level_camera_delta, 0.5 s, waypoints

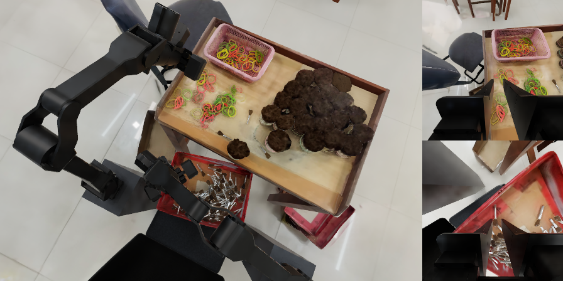R -123 877 57, 4 100 -2, 85 -2 53, 16. L -73 614 418, 33 80 50, 84 -1 -54, 17. Camera 921, 1 97 24, 100 -1 0

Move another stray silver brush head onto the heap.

R500530501499496501501 L500500500500500500501
